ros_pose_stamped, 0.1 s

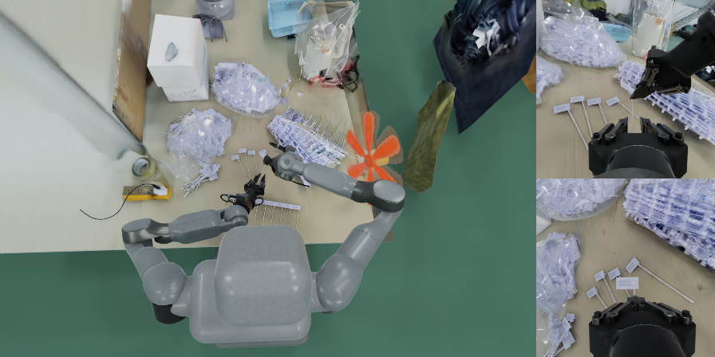R 569 -56 93, 43 30 -85, -25 -87 -43, 1. L 501 -37 94, 82 -35 -45, -28 -93 22, 23. Camera 9 -39 1346, 36 -2 -93, -3 -100 1
right_pose: {position: {x: 0.5687, y: -0.0565, z: 0.0933}, orientation: {x: -0.947, y: 0.171, z: -0.194, w: 0.192}}
right_gripper: {position: 0.0009}
left_pose: {position: {x: 0.5009, y: -0.0372, z: 0.0940}, orientation: {x: 0.848, y: -0.068, z: 0.498, w: 0.168}}
left_gripper: {position: 0.0229}

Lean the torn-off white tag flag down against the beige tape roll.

right_pose: {position: {x: 0.5678, y: -0.0568, z: 0.0920}, orientation: {x: -0.946, y: 0.173, z: -0.193, w: 0.192}}
right_gripper: {position: 0.0000}
left_pose: {position: {x: 0.5029, y: -0.0367, z: 0.0888}, orientation: {x: 0.850, y: -0.070, z: 0.496, w: 0.165}}
left_gripper: {position: 0.0000}
